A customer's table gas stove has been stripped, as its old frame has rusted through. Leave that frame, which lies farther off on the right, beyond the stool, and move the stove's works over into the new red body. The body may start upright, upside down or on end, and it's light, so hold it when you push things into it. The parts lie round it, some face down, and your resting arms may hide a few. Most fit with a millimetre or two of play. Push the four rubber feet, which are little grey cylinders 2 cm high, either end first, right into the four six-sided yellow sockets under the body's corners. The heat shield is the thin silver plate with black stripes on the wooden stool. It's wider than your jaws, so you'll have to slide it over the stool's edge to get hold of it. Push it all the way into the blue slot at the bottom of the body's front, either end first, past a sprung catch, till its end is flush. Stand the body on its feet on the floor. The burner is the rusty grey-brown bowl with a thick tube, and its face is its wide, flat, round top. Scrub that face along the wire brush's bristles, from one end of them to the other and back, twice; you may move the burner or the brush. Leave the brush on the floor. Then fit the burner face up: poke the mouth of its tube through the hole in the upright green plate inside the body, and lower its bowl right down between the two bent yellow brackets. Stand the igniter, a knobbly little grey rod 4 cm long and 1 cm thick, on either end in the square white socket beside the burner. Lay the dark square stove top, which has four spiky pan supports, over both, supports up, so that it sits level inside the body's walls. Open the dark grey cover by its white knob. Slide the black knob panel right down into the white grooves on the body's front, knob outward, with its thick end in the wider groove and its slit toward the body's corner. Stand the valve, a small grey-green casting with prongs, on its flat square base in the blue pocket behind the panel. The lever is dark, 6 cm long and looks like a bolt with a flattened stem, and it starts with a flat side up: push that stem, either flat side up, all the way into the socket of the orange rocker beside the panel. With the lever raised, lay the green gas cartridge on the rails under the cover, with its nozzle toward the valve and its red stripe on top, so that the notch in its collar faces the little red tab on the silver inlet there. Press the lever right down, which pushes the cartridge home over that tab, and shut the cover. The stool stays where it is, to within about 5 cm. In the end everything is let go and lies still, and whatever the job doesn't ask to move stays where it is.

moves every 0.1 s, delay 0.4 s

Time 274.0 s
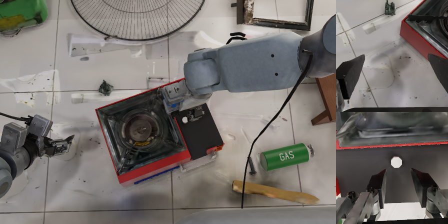C573 R516761328492600496464500593034e580618312 L428741311522582553592501461081e379609223

R500510499
R500508501
R500508501
R500508501
R500507500
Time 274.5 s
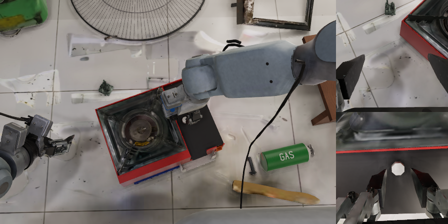C573 R515767328492600496464501593034e580625312 L428741311522582553592501461081e379609223

R501504501501500499466e504508498
R502502501501500499466e505507498
R500501499500501500477
R500501501500500501483
R500501501500500501483
